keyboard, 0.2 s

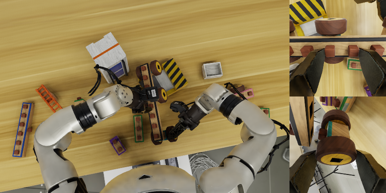R 91 794 36, -60 57 -56, 42 82 39, 51. L 12 756 137, 50 87 8, 18 -1 -98, 45. Camera 894, 0 98 20, 100 0 0

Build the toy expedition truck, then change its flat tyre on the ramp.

R> x40 L> x45
